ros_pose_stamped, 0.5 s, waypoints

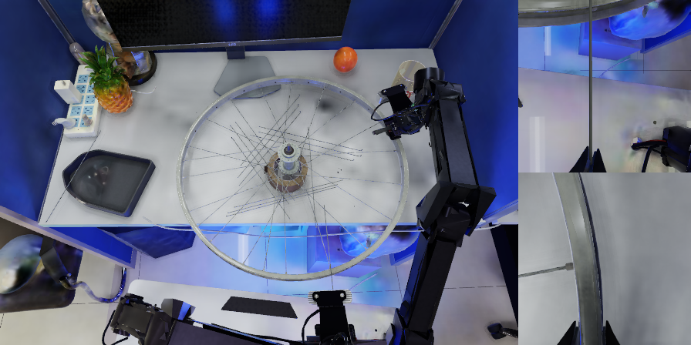R 531 -302 71, 26 13 -96, 44 -90 0, 13. L 24 -151 133, 43 -16 -89, 13 -96 24, 1. Camera 12 -14 886, 40 7 -91, 11 -99 -2
right_pose: {position: {x: 0.5309, y: -0.3020, z: 0.0708}, orientation: {x: -0.965, y: -0.221, z: -0.140, w: 0.034}}
right_gripper: {position: 0.0127}
left_pose: {position: {x: 0.0237, y: -0.1513, z: 0.1331}, orientation: {x: 0.967, y: 0.089, z: 0.214, w: 0.102}}
left_gripper: {position: 0.0007}

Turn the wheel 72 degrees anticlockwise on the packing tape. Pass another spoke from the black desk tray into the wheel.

right_pose: {position: {x: 0.5311, y: -0.3019, z: 0.0708}, orientation: {x: -0.965, y: -0.219, z: -0.139, w: 0.034}}
right_gripper: {position: 0.0000}
left_pose: {position: {x: 0.0963, y: -0.1409, z: 0.1292}, orientation: {x: 0.972, y: 0.071, z: 0.217, w: 0.047}}
left_gripper: {position: 0.0000}
